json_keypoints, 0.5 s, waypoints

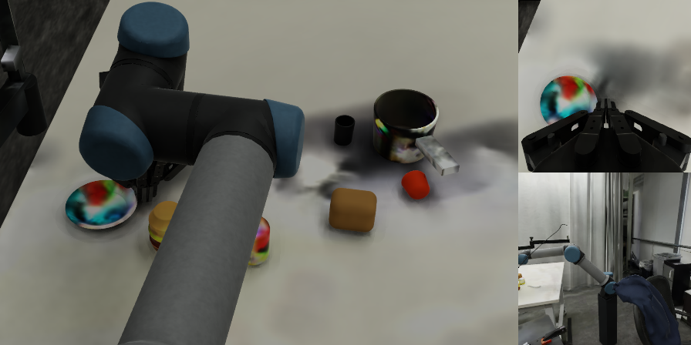R 800 -240 829, 20 9 -98, 5 -100 -8, 1. Camera 15 -147 1561, 71 -23 -67, -31 -95 0
{"arm": {"points": [776.3, -250.3, 946.3, 799.7, -229.5, 829.9, 800.7, -250.6, 828.3]}}

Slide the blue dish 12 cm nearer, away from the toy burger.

{"arm": {"points": [776.7, -221.3, 951.8, 800.5, -196.7, 836.4, 801.4, -216.6, 834.1]}}
